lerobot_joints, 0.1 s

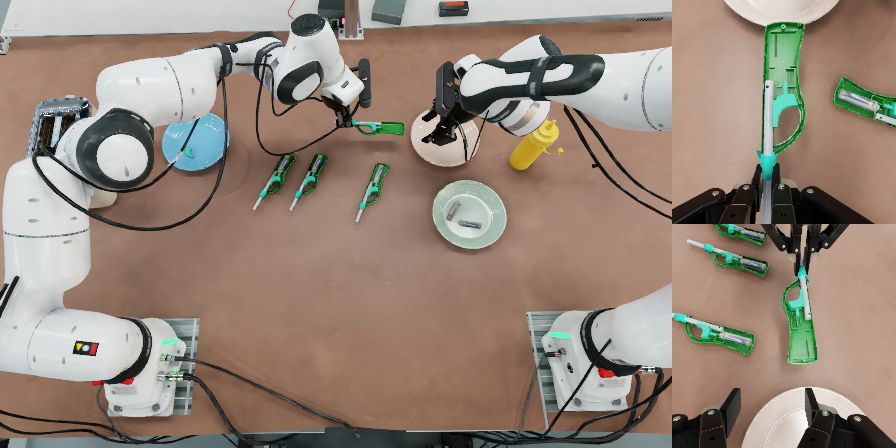R joints 4 21 26 -124 41 156 -94, 529 -182 136, 7 51 -86, 99 -11 2, 61. L joints -7 60 -44 -76 32 129 39, 589 19 88, -1 -24 -97, -100 2 0, 11. Camera -40 44 1050, 33 1 -95, -2 -100 -2
{"right_j1.pos": 3.7, "right_j2.pos": 21.1, "right_j3.pos": 25.5, "right_j4.pos": -124.3, "right_j5.pos": 40.7, "right_j6.pos": 156.0, "right_j7.pos": -93.9, "right_grip.pos": 69, "left_j1.pos": -7.0, "left_j2.pos": 59.7, "left_j3.pos": -43.5, "left_j4.pos": -75.7, "left_j5.pos": 32.4, "left_j6.pos": 129.0, "left_j7.pos": 39.0, "left_grip.pos": 13}

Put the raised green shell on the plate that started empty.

{"right_j1.pos": 6.6, "right_j2.pos": 26.2, "right_j3.pos": 23.0, "right_j4.pos": -116.6, "right_j5.pos": 35.9, "right_j6.pos": 153.2, "right_j7.pos": -89.0, "right_grip.pos": 70, "left_j1.pos": -7.0, "left_j2.pos": 59.7, "left_j3.pos": -43.5, "left_j4.pos": -75.7, "left_j5.pos": 32.4, "left_j6.pos": 129.0, "left_j7.pos": 39.0, "left_grip.pos": 0}
